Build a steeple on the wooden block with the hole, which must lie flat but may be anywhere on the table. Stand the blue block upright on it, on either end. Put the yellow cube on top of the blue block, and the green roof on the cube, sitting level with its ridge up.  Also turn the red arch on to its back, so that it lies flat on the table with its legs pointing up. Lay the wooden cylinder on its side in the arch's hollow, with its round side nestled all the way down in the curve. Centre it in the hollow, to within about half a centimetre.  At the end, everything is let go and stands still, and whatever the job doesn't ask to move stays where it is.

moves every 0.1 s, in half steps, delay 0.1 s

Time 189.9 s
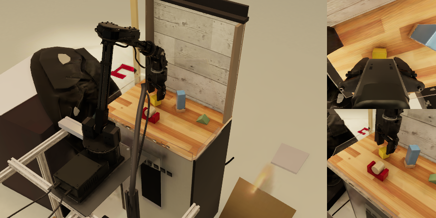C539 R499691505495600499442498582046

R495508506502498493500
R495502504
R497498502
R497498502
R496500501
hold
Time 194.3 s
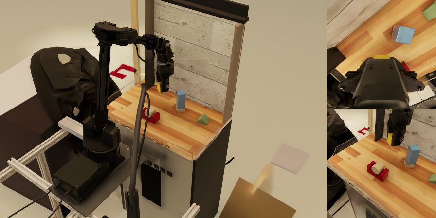C539 R507681502499600500470500595030

R548476484502516496490
R543478487502510496490
R537480489503506498490
R530486490502506499490
R526488491
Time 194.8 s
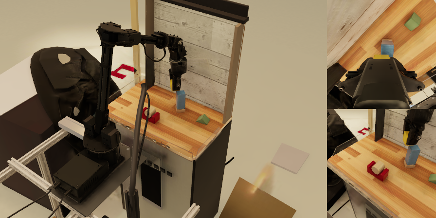C539 R516677499501600502482498598030

R519488495
R515494496
R515502496
R516506495
R516506495
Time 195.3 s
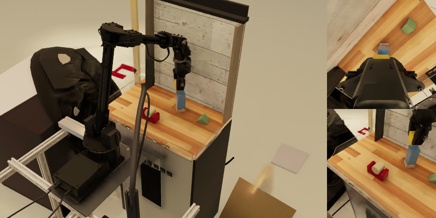C539 R519676498501600502483498599030

R512502496
R509500498
R506496501
R506496501
R506496501
R506494501
R506496501
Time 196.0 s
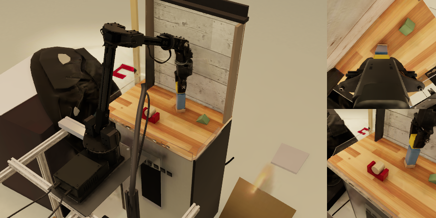C539 R520677497500600501484499599030

R504496499
hold
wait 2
R497504500
R494510499498502501490
R492514499
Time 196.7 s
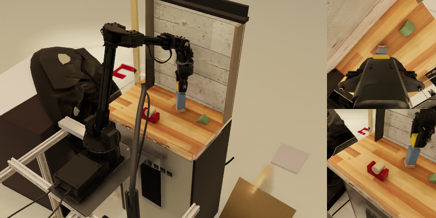C539 R521677497501600502484499599030

R492514499498502504490
R489516498
R489518498498500504490
R490512497
R493508498
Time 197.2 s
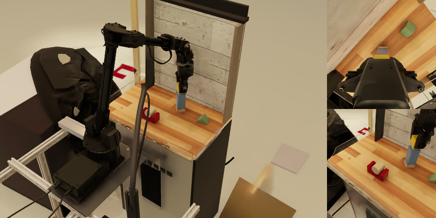C539 R521678497501600502484498599030

R494506499
R494506499
R494506499
R494506499
R494504499
R496504501
R497502500
